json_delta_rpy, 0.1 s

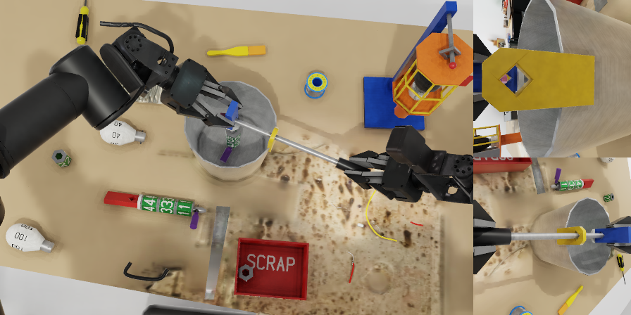R 413 -190 182, 19 69 -70, 95 -30 -3, 20. L 488 48 203, -26 -84 -48, 96 -30 0, 30. Camera 159 1 1087, 27 3 -96, 10 -99 0

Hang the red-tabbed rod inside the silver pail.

{"right": {"position": {"x": 0.0, "y": -0.3, "z": 0.1}, "grip": 0.00}, "left": {"position": {"x": -2.4, "y": -7.7, "z": -0.5}, "grip": 0.00}}
